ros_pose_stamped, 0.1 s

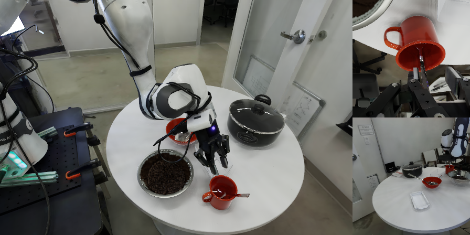R 564 -316 139, 14 -55 -82, 98 18 5, 41. Camera 260 -578 658, 36 68 -64, 90 -44 3
pose: {position: {x: 0.5635, y: -0.3161, z: 0.1387}, orientation: {x: 0.618, y: 0.728, z: -0.171, w: 0.242}}
gripper: {position: 0.0412}

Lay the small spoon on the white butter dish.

pose: {position: {x: 0.5731, y: -0.3438, z: 0.1468}, orientation: {x: 0.597, y: 0.752, z: -0.159, w: 0.229}}
gripper: {position: 0.0407}
